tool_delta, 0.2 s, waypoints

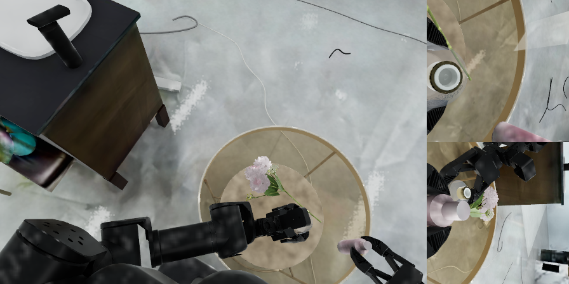R 399 814 20, -60 35 72, 77 1 64, 39. L 287 934 96, 75 64 14, 19 -1 -98, 65. Camera 989, 0 93 37, 100 0 0

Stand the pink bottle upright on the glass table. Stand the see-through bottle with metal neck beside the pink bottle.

R501500500500500500461 L506503505500500502459
